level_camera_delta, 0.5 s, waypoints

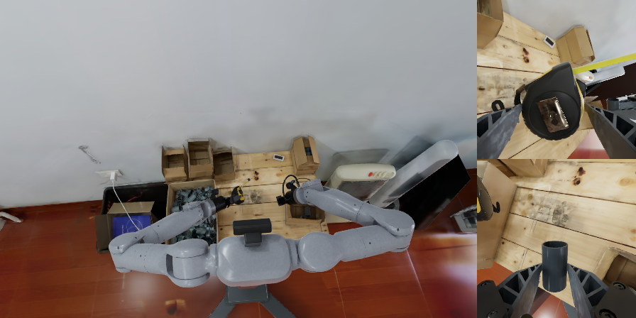R 200 1250 427, -41 90 15, 87 33 36, 27. L -22 1270 450, 72 50 47, 63 -76 -17, 72. Camera 1461, -1 88 47, 100 1 0

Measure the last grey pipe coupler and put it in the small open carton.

R637571482494529493488 L499533476464459513487
